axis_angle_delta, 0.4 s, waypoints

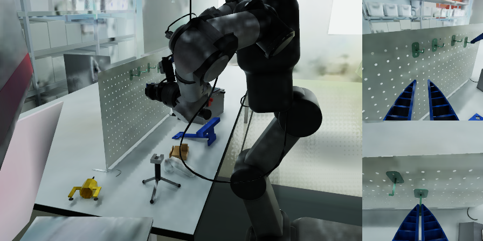R 440 -188 318, 75 4 -66, 2 -100 -3, 3. L 394 107 298, 77 -64 0, -64 -77 0, 18. Camera -49 1175 575, 27 -90 -34, -96 -29 0

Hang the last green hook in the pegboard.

right position: 1.2 -0.6 1.7; rotation: -0.93 -0.27 0.26 5.7; gripper: 0.0
left position: 0.0 0.0 0.0; rotation: 0.75 0.07 -0.66 0.1; gripper: 1.9
